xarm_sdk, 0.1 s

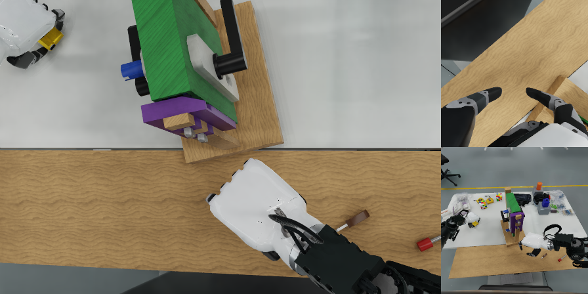R 262 -40 154, -21 27 -94, 57 82 11, 30, tips -3 111 204, -4 161 211, -13 120 143, -34 125 144, -52 130 146. L 523 341 12, 9 7 -99, 86 -51 4, 38, tips 11 106 207, 12 164 212, 20 119 144, 41 125 145, 59 131 146. Camera 317 -162 859, 6 22 -97, 12 -97 -21
right.set_servo_cartesian([261.7, -39.7, 153.6, 173.4, -19.0, 147.3])
right.set_gripper_position(240)
right.move_thumb(-3.4, 110.8, 204.3)
right.move_index(-4.0, 160.8, 210.6)
right.move_middle(-12.8, 120.2, 143.4)
right.move_ring(-33.8, 124.5, 144.4)
right.move_little(-51.9, 130.4, 146.2)
left.set_servo_cartesian([522.8, 340.8, 12.2, 177.7, -5.9, 59.7])
left.set_gripper_position(308)
left.move_thumb(10.8, 105.7, 206.9)
left.move_index(12.3, 164.2, 212.5)
left.move_middle(20.2, 119.3, 144.0)
left.move_ring(40.6, 125.4, 144.9)
left.move_little(58.5, 130.7, 145.6)

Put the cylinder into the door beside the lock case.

right.set_gripper_position(291)
right.move_thumb(-3.4, 111.2, 204.2)
right.move_index(-4.0, 160.6, 210.5)
left.set_servo_cartesian([518.9, 338.0, 37.5, 178.3, -5.0, 60.1])
left.set_gripper_position(0)
left.move_thumb(10.8, 105.3, 206.9)
left.move_index(12.3, 164.6, 212.6)
left.move_middle(20.2, 119.3, 143.8)
